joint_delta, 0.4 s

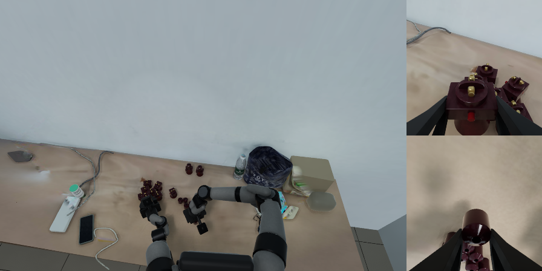R joints -69 10 -91 -88 -44 -37 -56, 310 80 99, 0 0 -100, -48 88 0, 28. L joints 41 -3 16 -135 1 15 6, 407 354 110, 86 47 -20, 48 -88 1, 47. Camera -123 33 1240, 67 2 -74, 4 -100 1

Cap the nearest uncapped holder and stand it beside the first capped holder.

R498503503496506503493472 L507510502494506501488456
